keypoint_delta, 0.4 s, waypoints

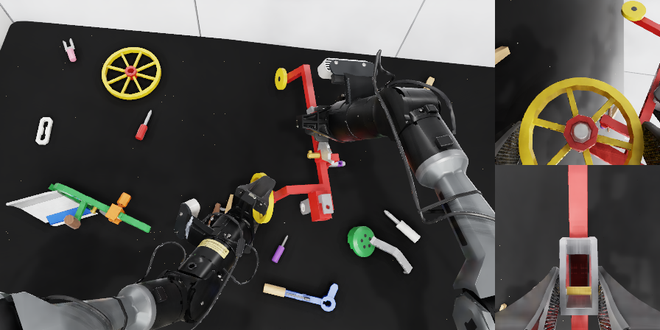R 118 692 339, -36 87 34, 93 33 15, 23. L 18 736 222, 48 46 75, 23 -89 40, 83. Camera 800, 0 93 36, 100 0 0

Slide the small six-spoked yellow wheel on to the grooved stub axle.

R500500500521508503479493497 L511503502490535483509462516
